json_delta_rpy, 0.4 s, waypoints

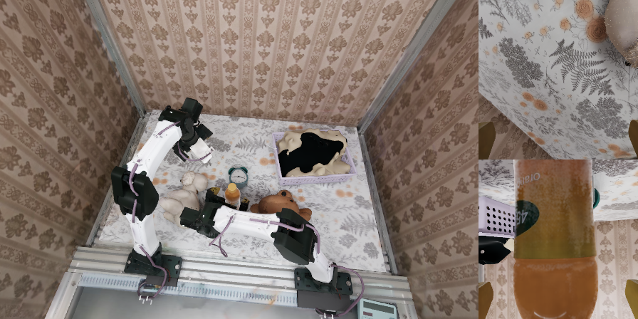R 240 47 151, 84 -24 -48, 28 96 0, 97. L 417 200 194, 27 -7 -96, -74 62 -26, 97. Camera -115 -4 962, 54 3 -84, 9 -100 1

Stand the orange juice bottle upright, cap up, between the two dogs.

{"right": {"position": {"x": -44.1, "y": 8.7, "z": 10.5}, "rotation": {"roll": 0.3, "pitch": 2.9, "yaw": -0.3}, "grip": 1.00}, "left": {"position": {"x": -0.1, "y": 0.0, "z": -0.1}, "grip": 1.00}}
